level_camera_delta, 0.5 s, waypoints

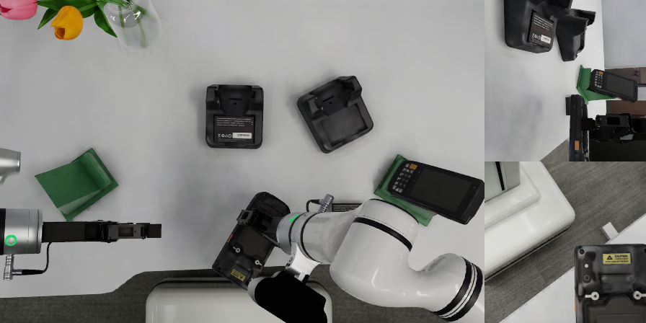R 34 775 -29, -29 96 0, -82 -25 52, 55. L -134 698 -25, 91 42 0, 42 -91 0, 56. Camera 878, 0 99 10, 100 0 0

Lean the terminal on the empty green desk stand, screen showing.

R493488502477566509459 L504503501500500500501
